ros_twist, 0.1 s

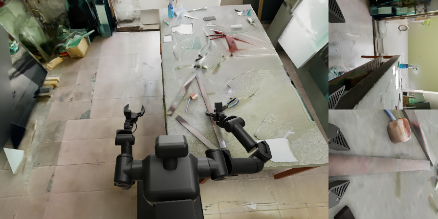R 533 -390 19, 70 9 -71, 12 -99 0, 59. L 591 234 103, 96 -14 -24, -15 -99 -2, 108. Camera -192 28 1316, 51 -2 -86, -5 -100 -1

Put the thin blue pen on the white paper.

right_twist: {linear: {x: 0.009, y: 0.003, z: 0.116}, angular: {x: 0.00, y: 0.00, z: 0.00}}
right_gripper: {position: 0.058}
left_twist: {linear: {x: 0.000, y: 0.000, z: 0.000}, angular: {x: 0.00, y: 0.00, z: 0.00}}
left_gripper: {position: 0.108}
